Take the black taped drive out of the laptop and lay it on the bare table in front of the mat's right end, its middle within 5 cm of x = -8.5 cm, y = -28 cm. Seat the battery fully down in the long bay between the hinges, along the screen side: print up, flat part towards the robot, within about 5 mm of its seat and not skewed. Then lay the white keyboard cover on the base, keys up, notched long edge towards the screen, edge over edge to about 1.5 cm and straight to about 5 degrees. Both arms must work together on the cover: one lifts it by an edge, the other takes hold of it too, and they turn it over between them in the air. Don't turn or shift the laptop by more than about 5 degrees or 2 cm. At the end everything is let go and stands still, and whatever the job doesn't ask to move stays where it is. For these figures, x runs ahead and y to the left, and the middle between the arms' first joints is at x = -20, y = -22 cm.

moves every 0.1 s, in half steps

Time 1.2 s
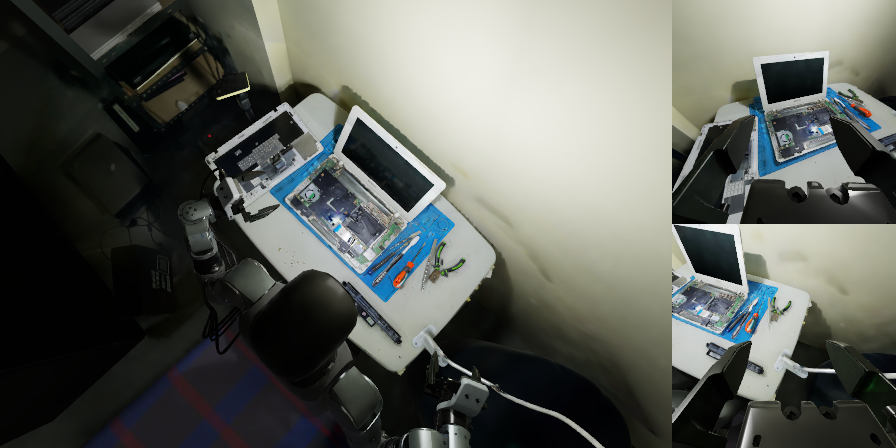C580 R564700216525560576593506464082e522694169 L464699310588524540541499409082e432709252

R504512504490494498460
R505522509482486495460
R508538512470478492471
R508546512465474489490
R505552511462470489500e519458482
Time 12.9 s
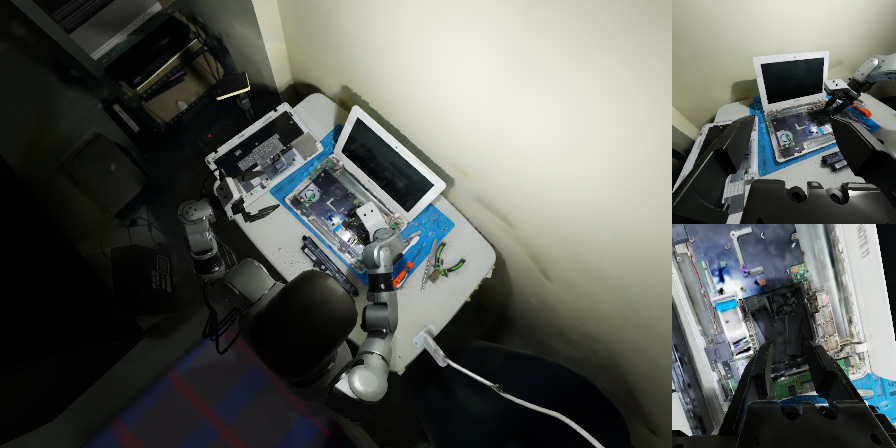C580 R523747294478591535587502550034e526699236 L464699310588524540541499409082e432709252

R503502509
R501496510
R500492508
R501492507
R501492507
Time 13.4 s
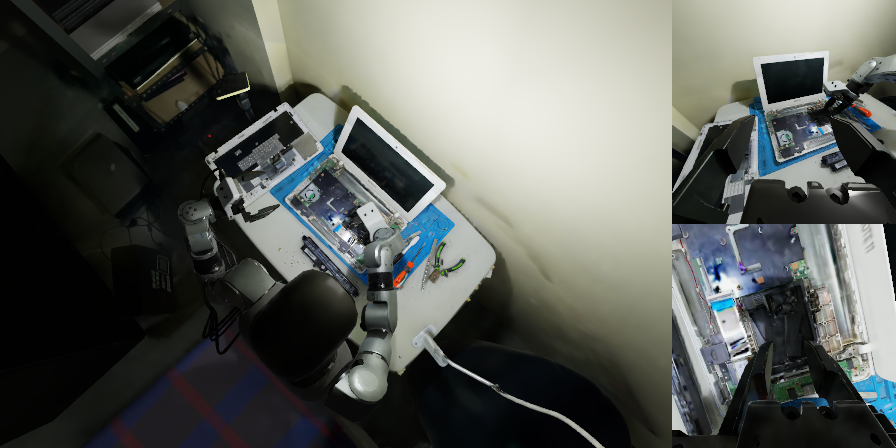C580 R523747294478591535587502550034e526699236 L464699310588524540541499409082e432709252

R501492507
R501494507
R501496504
hold
hold
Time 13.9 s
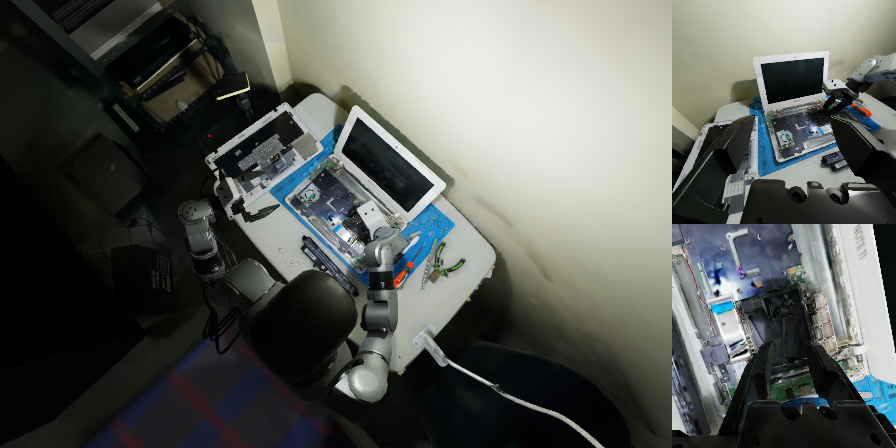C580 R523747295478591535587502550034e526699237 L464699310588524540541499409082e432709252

hold
R503506503499498501500
R504512504
R506516503
R503518500500498500500
R501518501
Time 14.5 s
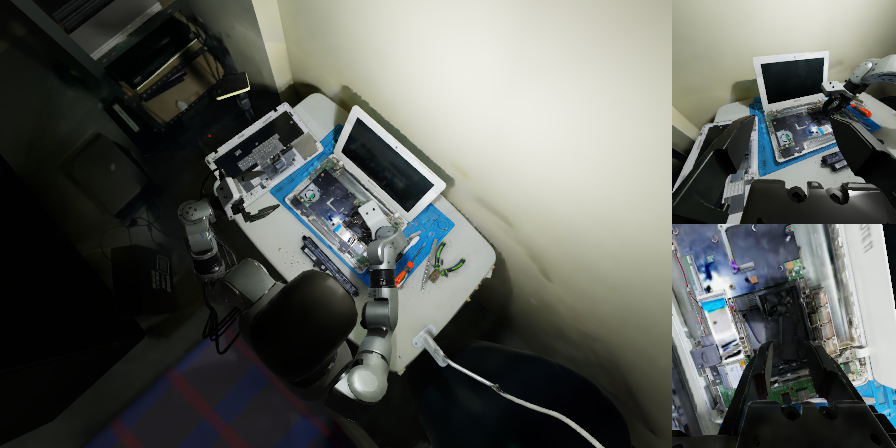C580 R524749296477591535586502551034e526698238 L464699310588524540541499409082e432709252

R500518500
R499520499
R500518500
R499514499
R499510499
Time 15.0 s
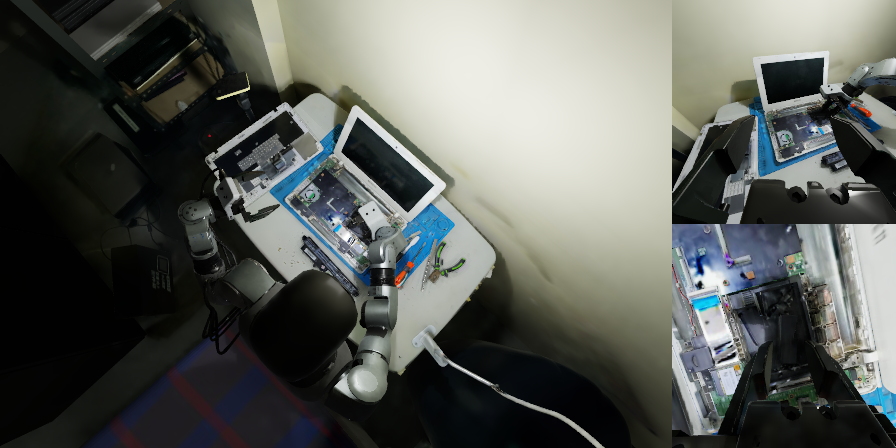C580 R524752296477591534586503551034e525698238 L464699310588524540541499409082e432709252

R499508499
R499508499
R499508499
R499508499
R497508497
R497508497
R499508499
R497508497
R499508496
R497508497
R497508497
R499508496499500499475
R497508497499500499475
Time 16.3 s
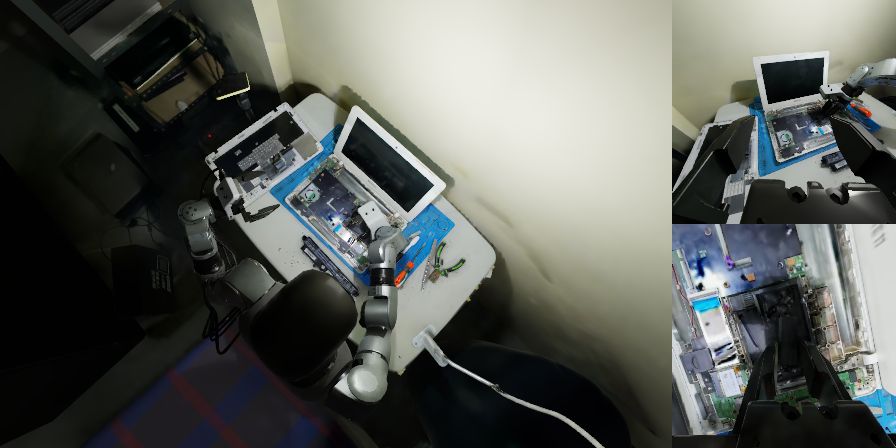C580 R524752296477591535586502552020e525698238 L464699310588524540541499409082e432709252

R500508494497500500487
R499508493497500500492
R499508493497500500492
R500508494497500500492
R500508494
R499508493
